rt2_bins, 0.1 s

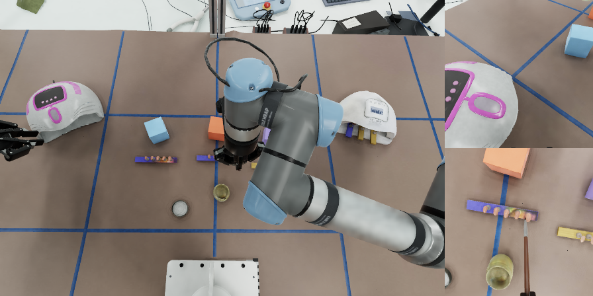R 371 -68 169, -18 -3 -98, 17 -99 0, 5. L 459 523 129, 39 -46 -80, -77 -64 0, 35. Camera 187 -15 796, 35 -2 -94, 0 -100 2

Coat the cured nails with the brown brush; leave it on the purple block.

0 128 128 128 128 128 128 254 128 128 128 128 128 128 155
